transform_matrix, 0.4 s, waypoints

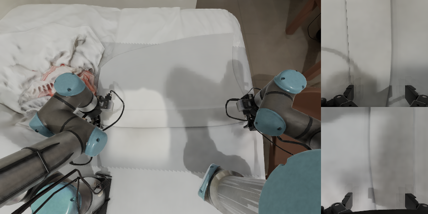R 364 -351 39, 0 1 -100, 99 13 1, 88. L 329 298 35, 0 0 -100, -100 1 0, 87. Camera 81 1 757, 41 4 -91, 6 -100 -2
right matrix: -0.127 0.992 0.005 0.364 0.992 0.127 0.007 -0.351 0.007 0.006 -1.000 0.039; gripper: 0.088
left matrix: -0.013 -1.000 0.001 0.329 -1.000 0.013 0.001 0.298 -0.001 -0.001 -1.000 0.035; gripper: 0.087

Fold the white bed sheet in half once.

right matrix: -0.124 0.992 0.002 0.363 0.992 0.124 0.007 -0.351 0.007 0.002 -1.000 0.036; gripper: 0.083
left matrix: -0.012 -1.000 -0.001 0.329 -1.000 0.012 0.001 0.298 -0.001 0.001 -1.000 0.035; gripper: 0.084
